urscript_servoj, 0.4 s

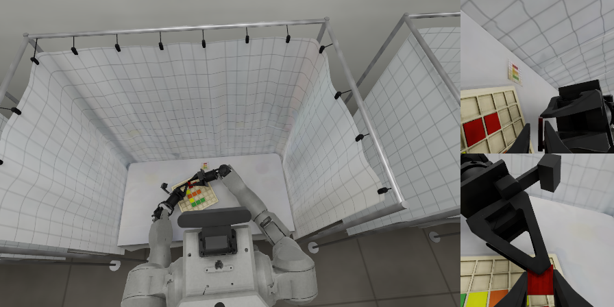R joints -18 -10 37 74 -4 10 68, 488 168 99, -20 96 -21, 96 23 15, 22. L joints -22 10 5 -105 60 35 19, 480 194 95, 80 -57 -19, -14 -49 86, 12. Camera 37 -30 1355, 44 -3 -90, -7 -100 0
servoj([-0.3146, -0.1702, 0.6426, 1.2877, -0.0653, 0.1823, 1.1951]) # right
rq_move(192) # right
servoj([-0.3773, 0.1689, 0.0951, -1.8354, 1.0507, 0.6107, 0.3279]) # left
rq_move(220) # left

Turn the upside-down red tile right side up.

rq_move(197) # right
servoj([-0.3776, 0.1668, 0.0951, -1.8423, 1.0529, 0.6142, 0.3227]) # left
rq_move(219) # left
